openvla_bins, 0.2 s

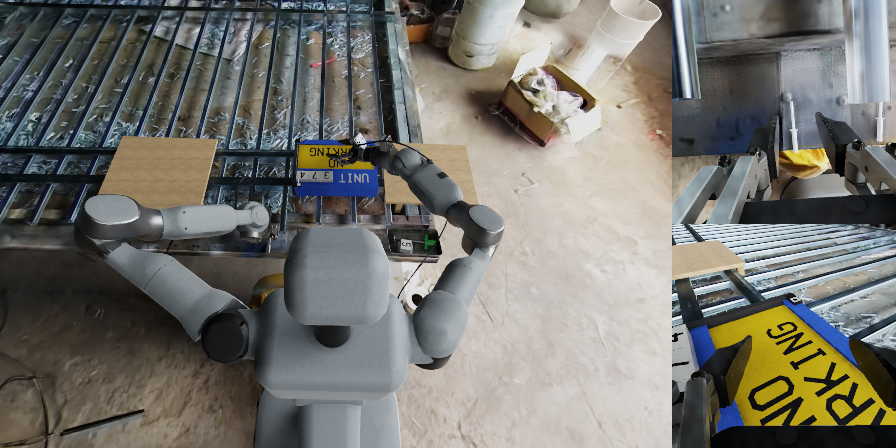R -9 -279 1359, -81 -26 53, 53 -72 45, 80. L -238 51 1312, -1 25 97, 100 1 1, 30. Camera 1206, 3 -51 -86

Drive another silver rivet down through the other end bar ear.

128 128 128 128 128 128 204 127 129 133 126 124 125 75
